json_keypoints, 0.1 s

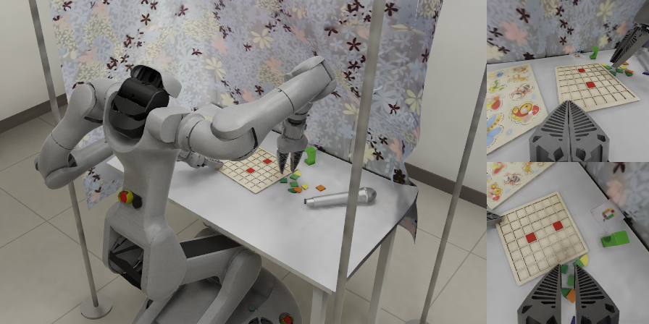R 551 -36 48, 12 18 -98, 84 -55 1, 32. L 451 194 19, 75 -25 -61, -32 -95 0, 0. Camera -855 -990 1234, 64 52 -56, 63 -77 0
{"right": {"points": [536.6, -57.3, 165.2, 529.7, -21.9, 47.9, 572.8, -50.3, 48.1]}, "left": {"points": [360.5, 224.5, 92.4, 447.6, 184.6, 19.4, 454.0, 203.5, 19.3]}}

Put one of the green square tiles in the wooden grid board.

{"right": {"points": [527.7, -78.0, 165.4, 523.1, -41.9, 48.0, 564.9, -74.8, 48.3]}}
